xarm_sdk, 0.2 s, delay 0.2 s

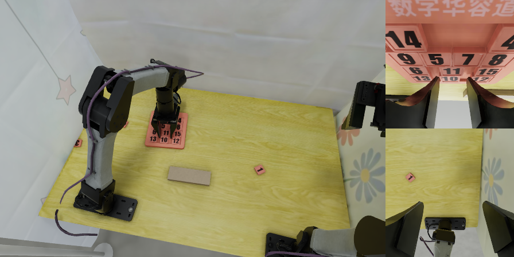R 276 -345 302, 46 2 -89, 1 -100 -2, 87. L 286 190 23, -24 -3 -97, 13 -99 0, 39. Camera -86 -3 781, 48 11 -87, 23 -97 0
right.set_servo_cartesian([275.8, -345.2, 302.3, -178.5, -27.2, -0.2])
right.set_gripper_position(850)
left.set_servo_cartesian([286.3, 190.1, 23.3, -179.8, 14.1, 7.7])
left.set_gripper_position(378)

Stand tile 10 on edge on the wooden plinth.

right.set_servo_cartesian([275.7, -345.1, 302.4, -178.5, -27.2, -0.2])
left.set_servo_cartesian([280.1, 192.2, 32.3, -179.6, 15.5, 7.6])
left.set_gripper_position(372)
